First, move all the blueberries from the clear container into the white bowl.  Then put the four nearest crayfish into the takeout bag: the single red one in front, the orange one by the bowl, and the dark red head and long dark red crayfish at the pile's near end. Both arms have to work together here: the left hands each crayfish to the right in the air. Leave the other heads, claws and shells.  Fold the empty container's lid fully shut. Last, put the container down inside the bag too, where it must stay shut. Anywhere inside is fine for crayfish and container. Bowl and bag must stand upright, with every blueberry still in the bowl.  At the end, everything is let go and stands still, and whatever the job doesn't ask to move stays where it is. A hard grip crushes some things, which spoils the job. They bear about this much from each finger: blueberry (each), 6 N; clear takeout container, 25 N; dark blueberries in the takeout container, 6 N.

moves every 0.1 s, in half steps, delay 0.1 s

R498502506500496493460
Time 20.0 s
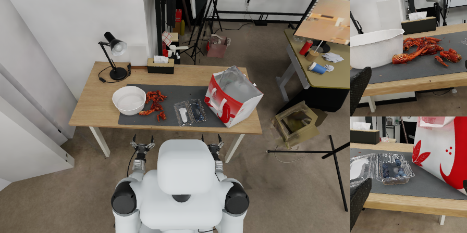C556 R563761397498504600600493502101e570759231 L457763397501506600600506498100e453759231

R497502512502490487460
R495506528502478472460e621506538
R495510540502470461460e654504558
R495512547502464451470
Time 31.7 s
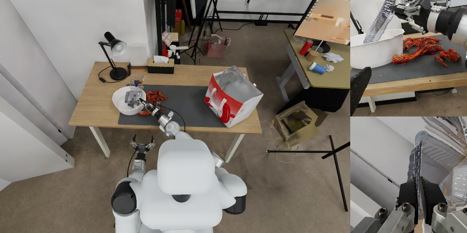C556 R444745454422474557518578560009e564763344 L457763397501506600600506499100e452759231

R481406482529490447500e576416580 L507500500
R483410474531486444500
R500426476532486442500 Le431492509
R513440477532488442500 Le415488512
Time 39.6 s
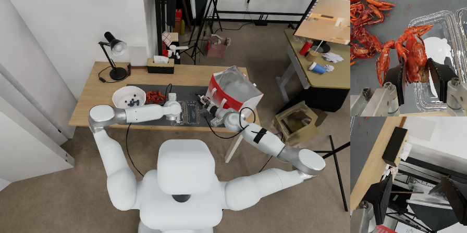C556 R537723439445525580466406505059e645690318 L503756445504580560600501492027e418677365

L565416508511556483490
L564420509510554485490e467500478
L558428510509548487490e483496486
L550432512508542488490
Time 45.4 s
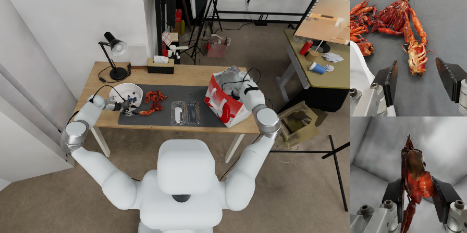C556 R610772447514599499541495591031e612678360 L441774447569566528519521404044e391688345

R504534498e486500510
R508516498
R504504501
hold
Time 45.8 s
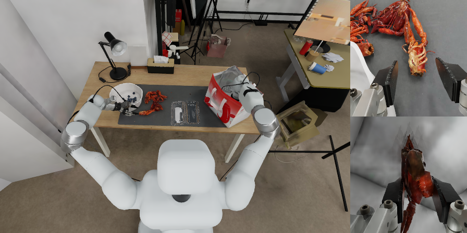C556 R611778446514599499541495591031e611679361 L441773447569566528519521404044e391688345

hold
R500500500498500499530 L504516501500498500500
R500498500498500499530 L510530499500494500500
R499498502500500500526 L520544499499492502500
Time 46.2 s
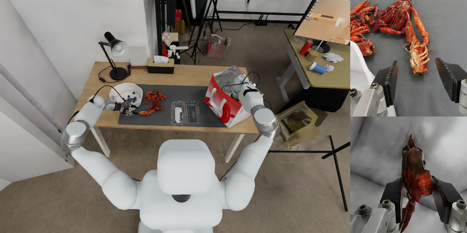C556 R611778446514599498541496591042e610679361 L441775448569566530520522405044e391689345

R500498500500500500509 L527548499497494501500
R497482501e486476503 L525550495
R494466501e484464502 L524556490493500503500
R496434509506500499500 L508552484492500504460
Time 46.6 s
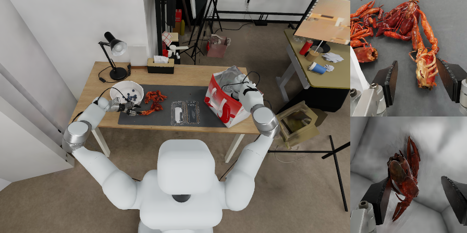C556 R610776446514599498541496591060e610676361 L446778452569565534524524406044e392690346

R489414512509500501500 L498538484493500503460
R485394522518500505500 L501508498500500500467
R483386529527500506500 L501504498500500500471
R477372535535500509500 L502490494497502505471
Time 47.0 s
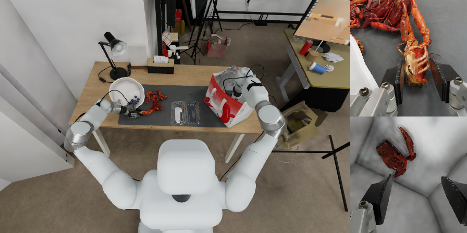C556 R609761449513599505541490591060e611668358 L447783450568566532523522405030e393691348

R467364535538498508500e536438435 L504476491493506510471
R460358534540494508500e537444431 L522446493494510513490
R460360526543492505500 L538428494493510514490e504460501
R449364519545488504500 L568418500496502509490e502460494
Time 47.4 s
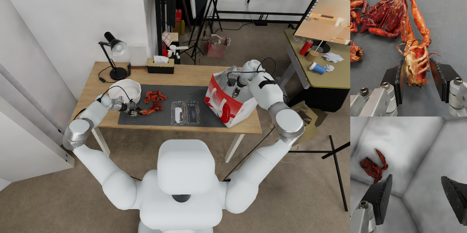C556 R603731458507593536541465584060e620657343 L448777448563573526518518403030e394686348

R433366513546482500500 L590418505501496503490
R416382496548472494500 L608420500500494500490
R401396482548466489500 L618418500500490500490
R383438462546458485500 L625416497498488499490
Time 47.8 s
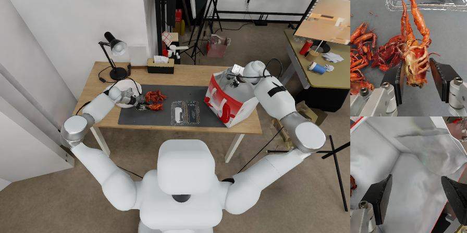C556 R591705461501575566529436572060e630656329 L465762450559576528523517404030e395678347

R374468451544452481500 L624418494498488496490e513484509
R367518439538448482500 L624424494496484495490e514496512
R365542438538448487500 L627424494496482492490
R375576438530450491500 L630428489493480488490
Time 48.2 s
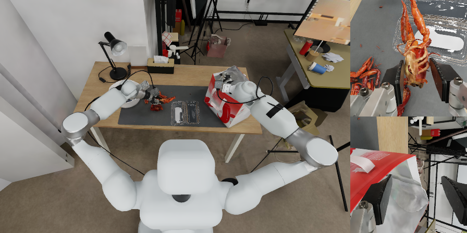C556 R566699452483550585498414550060e639663319 L489746450557576533536513408030e398674349

R383594441526450493500 L628430489493476486490
R399598449519456496500 L623442486491474484490
R413600454514462497500 L620450482491474482490
R444572469510474499500e503532514 L603462480491476482490e533486522
